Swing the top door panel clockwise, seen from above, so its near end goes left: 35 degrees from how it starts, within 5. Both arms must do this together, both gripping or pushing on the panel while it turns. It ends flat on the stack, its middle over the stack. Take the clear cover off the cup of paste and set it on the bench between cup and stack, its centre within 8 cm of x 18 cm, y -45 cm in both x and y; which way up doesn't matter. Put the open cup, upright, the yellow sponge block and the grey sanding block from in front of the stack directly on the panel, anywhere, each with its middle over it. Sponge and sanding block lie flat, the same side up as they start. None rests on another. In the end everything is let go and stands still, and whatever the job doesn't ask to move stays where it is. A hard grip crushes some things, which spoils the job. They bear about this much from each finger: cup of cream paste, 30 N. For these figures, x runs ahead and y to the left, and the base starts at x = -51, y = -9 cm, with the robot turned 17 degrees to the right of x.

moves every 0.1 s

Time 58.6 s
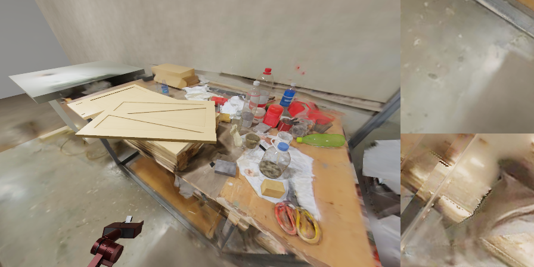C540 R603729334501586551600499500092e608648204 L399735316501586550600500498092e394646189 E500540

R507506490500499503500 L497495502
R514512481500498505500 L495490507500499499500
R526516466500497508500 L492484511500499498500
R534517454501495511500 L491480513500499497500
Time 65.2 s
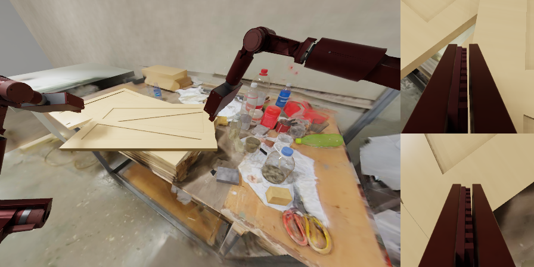C540 R515581367471594520559501581000e608515295 L359581385487568573598500517000e359603278 E500540

B516514488
B516514488
B516514489
B516514489
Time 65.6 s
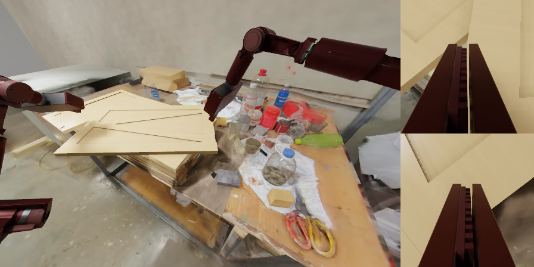C540 R512578369471594520558501581000e605512297 L355578386487568572598500518000e355600279 E500540

B515514489
B515514489
B515514488
B512510491
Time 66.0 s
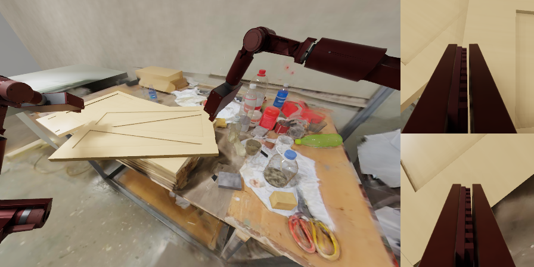C539 R515582370471594520559501581000e608516298 L359581389487568573599500517000e358604281 E500540

B508507495
B504504497
hold
hold
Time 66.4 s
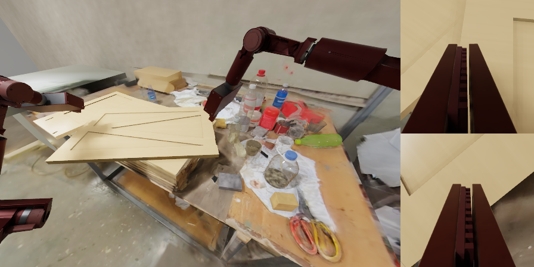C540 R514581368471594520559501581000e606515296 L357581387488568573599500517000e356603280 E500540

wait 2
R507505501499500499500 L496503506
R514510503 L491507512
R517515504498500497500 L488512516
R519519504496501494500 L486514519
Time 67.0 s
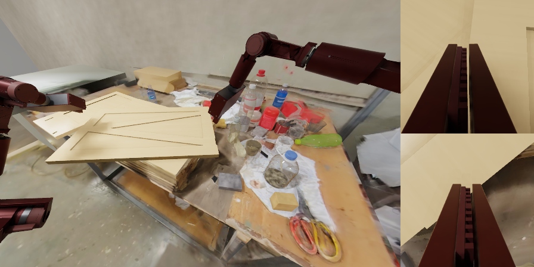C540 R519586369475595518559501581000e607517296 L353584393488568573599500516000e356603280 E500540

R516522504495501493500 L488517518500499501500
R512524502495500493500 L489519516
R507526501497500496500 L493523512
R503528501 L496527508
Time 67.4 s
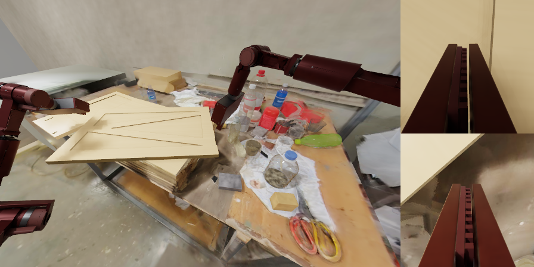C540 R523596370482598512559501581000e603521299 L349592399487567573599500517000e357605279 E500540

R501522500 L499523504
R499517500 L501518501
R496509498 L504510502
R494503495 L506503503
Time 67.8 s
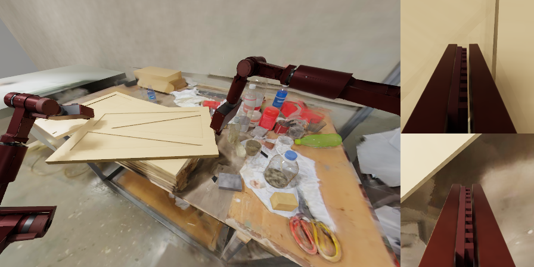C540 R523603369482598512559501581000e604524300 L350599400487567573599501517000e358608277 E500540

R495501492 L504500504501501500500
R497500490 L501500505
R497499489 L500500507
R496499487 L500501508499501500500
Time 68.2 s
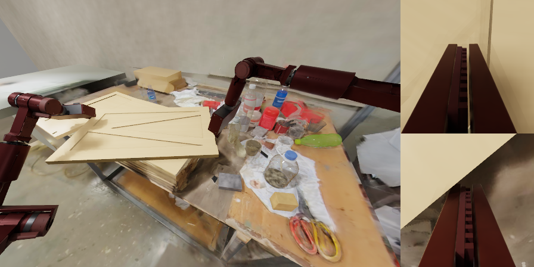C540 R521603365483598512559500581000e605522299 L350599403488567573599501516000e358608278 E500540

R495500483499499500500 L501500510500502500500
R494500480 L501499512
R493500477 L501500513500502500500
R491500475 L502500515
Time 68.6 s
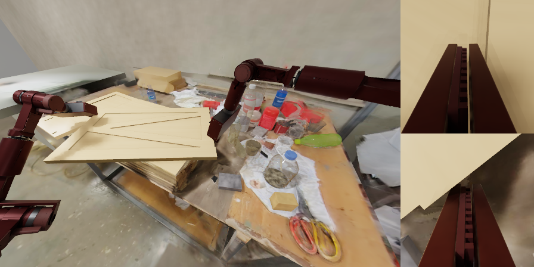C540 R519603356484598511559500581000e607520298 L350599408489567573599501514000e360605281 E500540

R490499475 L503499515500502500500
R490499475 L503500515500503499500
R489499475 L503500515
R488500475 L505500515500502500500
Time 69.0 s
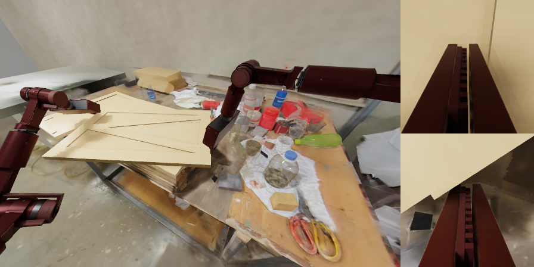C540 R515603346484598511559500581000e607516296 L351599414492567574599501511000e362602285 E500540

R487500476500499500500 L505500515
R486499476 L505499515500502499500
R486499477 L506499515500503499500
R485500477 L507499515
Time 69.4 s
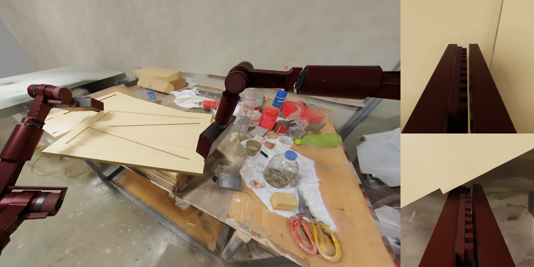C540 R509603335484598511559500581000e605514295 L353599421494567574600501507000e364598288 E500540

R484500476501499500500 L508500515500502500500
R484499477 L508500515
R483499478 L508499515500502500500
R483500478500499501500 L508499514500503500500
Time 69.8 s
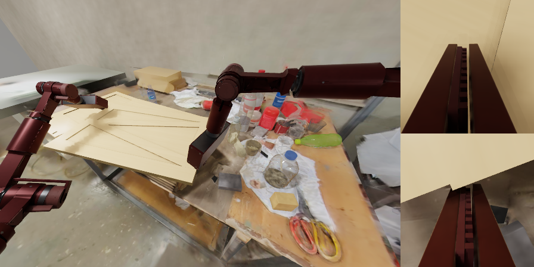C540 R503603326484598512558500582000e601511294 L356599427496567574600502504000e368594292 E500540

R482499479 L509500514
R482499479 L510500514500502499500
R481500479 L510499513500503499500
R480500480 L509499513
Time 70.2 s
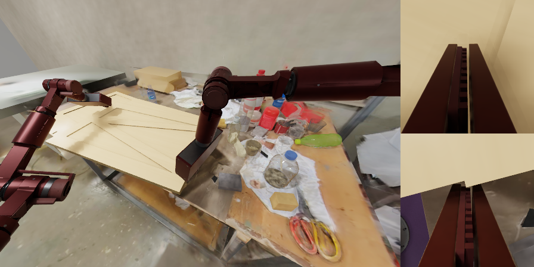C540 R495603316484598512557500582000e595509293 L359598433499567574600501501000e371589296 E500540

R480499481500499500500 L510500513500502500500
R479499480 L512500513
R479500481 L512499513500502499500
R479500482 L512499513500503500500
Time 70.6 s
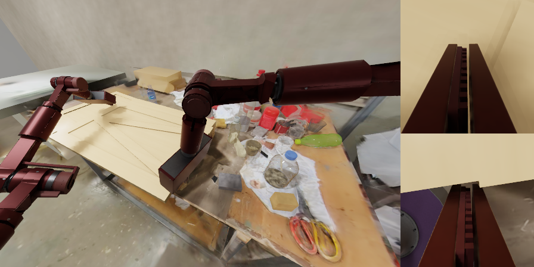C540 R488603309484598511557500582000e588508292 L363598438501567575600501499000e374585299 E500540

R479500482500499500500 L512500512
R477499482 L512500512500502499500
R480499484 L512500510
R482500486e486506501 L511499509500502500500
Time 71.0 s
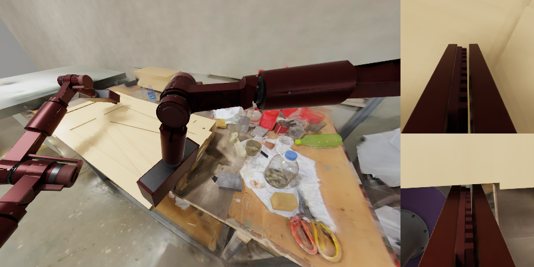C540 R479603301484598511556500583000e579507291 L367598443503567575600501496000e378580302 E500540

R487500491e491507502 L508500506
R490500494 L506500504
R495500497 L504501502
R498500499 L503501501
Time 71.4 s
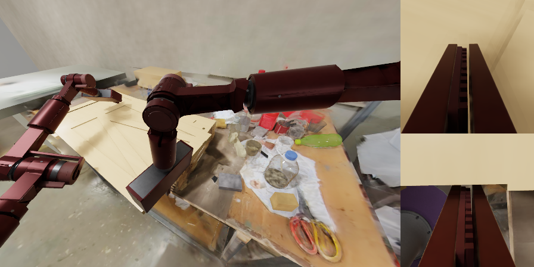C540 R475603299484598511556500583000e576509291 L369598445504566575600501494000e380577303 E500540

hold
hold
R504489497 L497496501
R508478494 L493490503
R511475495500498501540 L491483501
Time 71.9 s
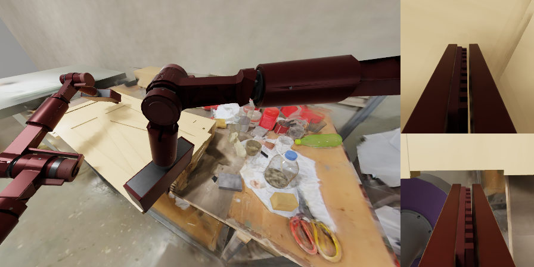C540 R476597297483598511555500583009e579506290 L368597445504568574600501494000e380575303 E500540

R514476495500497501540 L489480497
R529475493499491501540 L490478489
R543476491499485501540 L492478481
R552481493500478502539 L495481473500501500540
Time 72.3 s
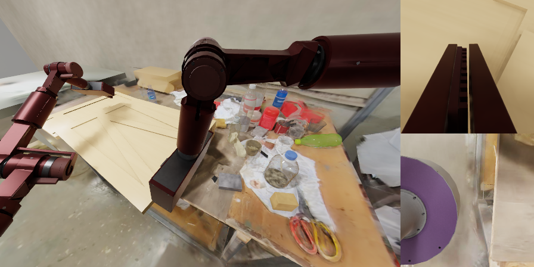C540 R490587293480598507538501592082e595504290 L365586439505567574600501493009e376575302 E500540

R557486495499471502517 L497484467500500500540
R554492499498470502500 L498487470500500500540
R550497501499470502500 L500491474500500500540
R547501502499470503500 L501494481500500500538
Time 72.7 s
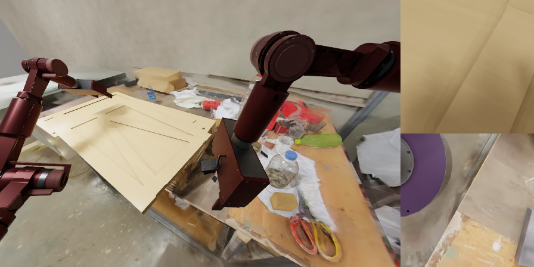C540 R510584292477597497496502600092e618511291 L365581428505567574600501493074e370583298 E500540

R544503502498470502500 L501497486500500500517
R543506503498469502500 L500498493
R542508504498470502500
R542510505498470502500
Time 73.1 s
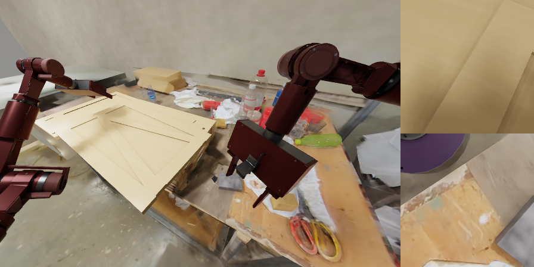C540 R532587293479596483444503583092e635524290 L365580425505567574600501493091e369585296 E500540

R542510505499469502500
R543512506499470502500
R545515508498470502500
R551519509499469502500
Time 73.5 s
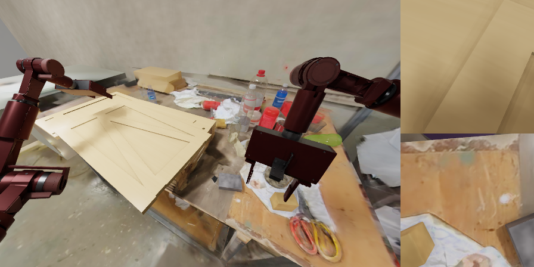C540 R551593296487595472411502546092e645533288 L365580425505567574600501493091e369585296 E500540

R555522510499470502500e525513486
R555521510499477501500e527508482
R554521509499484500500
R541515505499491500500
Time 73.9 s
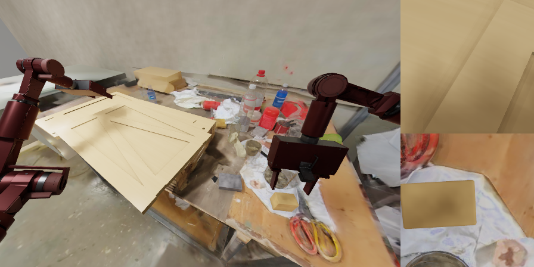C540 R573602300495595469401500516092e656538281 L365580425505567574600501493091e369585297 E500540

R529509502
R514504501
R504501500
hold
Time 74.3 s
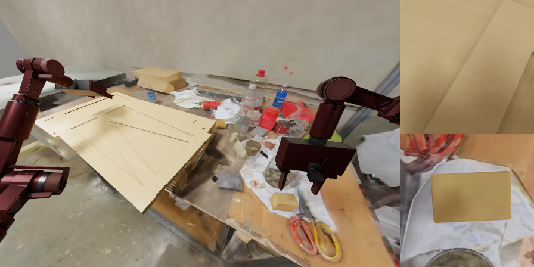C540 R579603300495595469401500515092e660540278 L365580425505567574600501493091e369585296 E500540

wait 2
R498511501502499500500
R497522501504499500500
R498532501507500499500
R499538501509500499500
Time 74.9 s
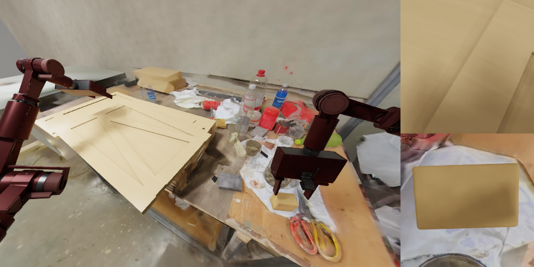C540 R578612300496597475401500514092e660542278 L365580425505567574600501493091e369585296 E500540

R500535500505499500500
R500532499
R500523499500500500484
R500516500500500500484e499499500
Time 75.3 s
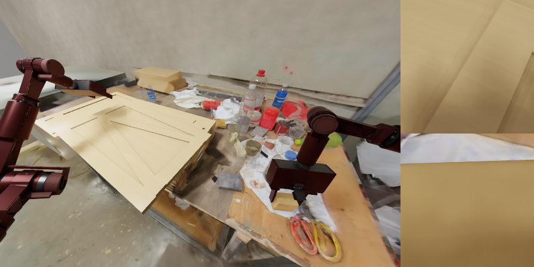C540 R578626300497598479401499514081e662546277 L365580425505567574600501493091e369585296 E500540

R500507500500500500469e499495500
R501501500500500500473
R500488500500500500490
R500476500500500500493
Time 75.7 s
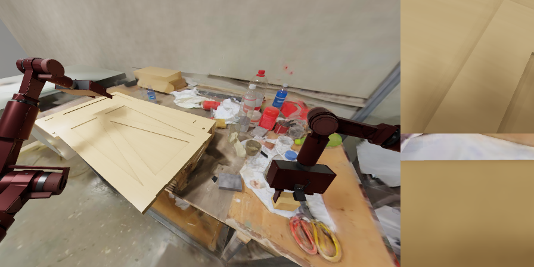C540 R578624300497598479401500513059e662544277 L365580425505567574600501493091e369585296 E500540

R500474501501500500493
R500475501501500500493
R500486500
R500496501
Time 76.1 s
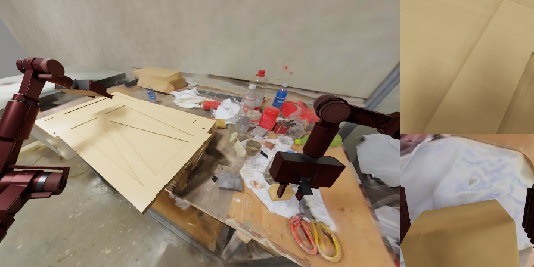C540 R578616301497598480401499513054e662540276 L365580425505567574600501493091e369585296 E500540

hold
hold
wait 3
R501499506503499500539
R502498512505497500539
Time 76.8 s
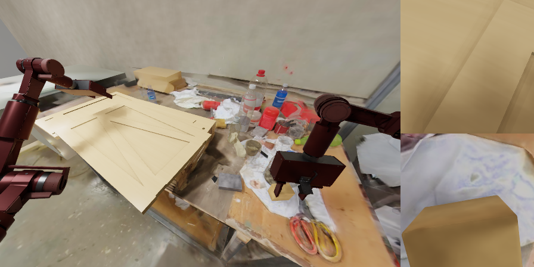C540 R578616302497598482401499512083e662540276 L365580425505567574600501493091e369585296 E500540

R503499512506497499518
R502500510507497499500
R501501508508496500500
R502502508508496500500
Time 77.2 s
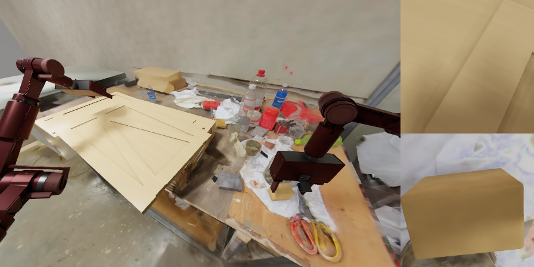C540 R579616306499600492400499507093e663539275 L365580425505567574600501493091e369585296 E500540

R502505506507496499500
R501507505507496499500
R501516504506497500500e502496496
R501525503504498500500e502499498
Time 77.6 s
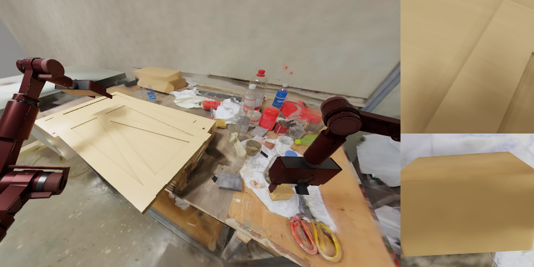C540 R580621309499600502400499502093e664538273 L365580425505567574600501493091e369585296 E500540

R501522501502499500488
R500517500500500500488
R500509500500500500466
R500503499500500500469
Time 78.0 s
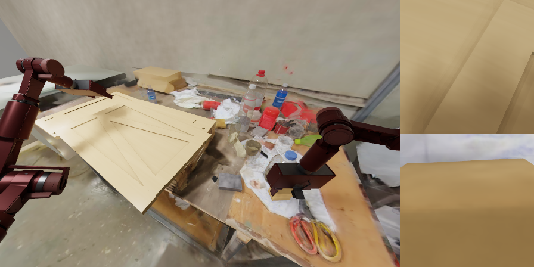C540 R580627309499600503400499501063e664540273 L365580425505567574600501493091e369585296 E500540

R500488498500500500489
R500476497500500500493e499482495
R499473497500500500493e499479494
R500474498500500500493
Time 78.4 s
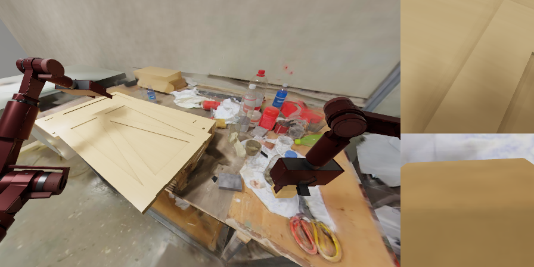C540 R580618307499600503400499501059e664534271 L365580425505567574600501493091e369585296 E500540

R500486499
R500497500
hold
hold
R488496495500500500506
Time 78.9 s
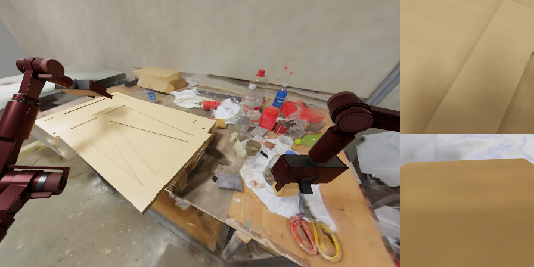C540 R579616307499600503400499502059e663532272 L365580425505567574600501493091e369585297 E500540

R477492491
R462483492500503500500
R451475494501506500500
R446470500501507500500e451470527
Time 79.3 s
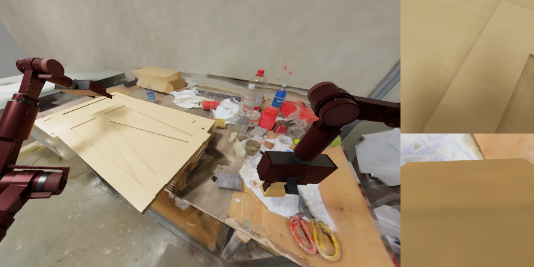C540 R562608304499600503400499508059e650527281 L365580425505567574600501493091e369585296 E500540

R445467505500510499500e446469524
R445467510500512499500
R445469512500514500500
R444470513500515500500
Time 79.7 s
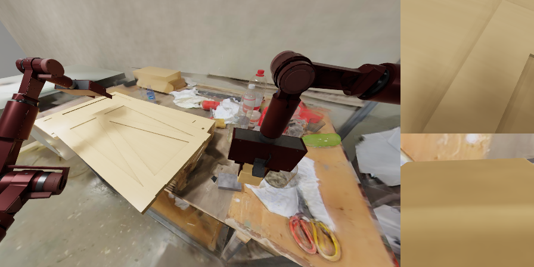C540 R538594309500600503404499529059e627517290 L365580424505567574600501493091e369585296 E500540

R445471514500516500500
R444473516501517500500
R442476515501516499500
R441480515500515499500
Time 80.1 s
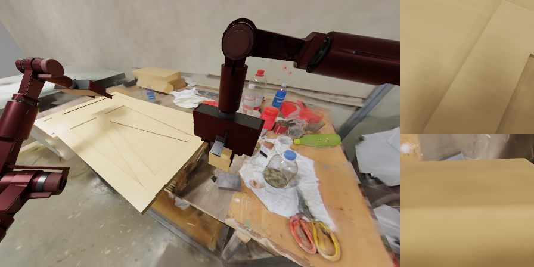C540 R514583317502600503415500552059e601511294 L364580424505567574600501493091e369585296 E500540

R439483516500515500500
R438491516500513500500
R438497515500511500500
R442509513500509500500
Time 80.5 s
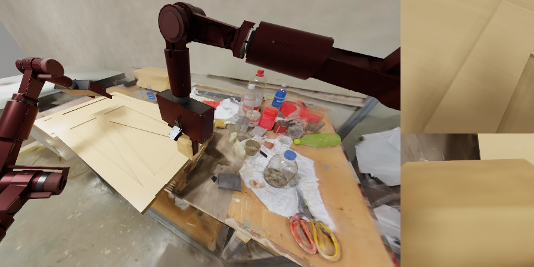C540 R488579324502600502426499568059e573513292 L364580424505567574600501493091e369585296 E500540

R447520511500507500500
R464526504500503500500
R481529500
R493522501
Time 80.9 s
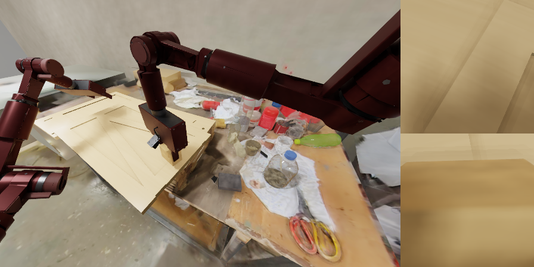C540 R475589326502600502429500571059e557520290 L364580424505567574600501493091e369585296 E500540

R499515500
R500507500500501500534
R500502500500501500534e500509504
R500500500500500500514e500508503
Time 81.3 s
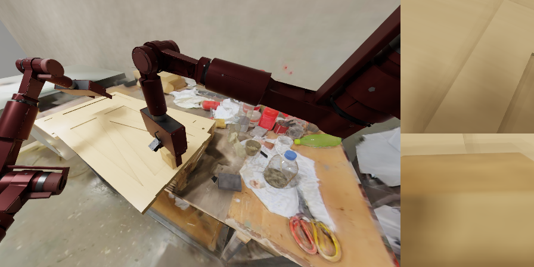C540 R475592326502600503430500571093e557523292 L364580424505567574600501493091e369585296 E500540

hold
hold
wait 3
R500488500
R500476500
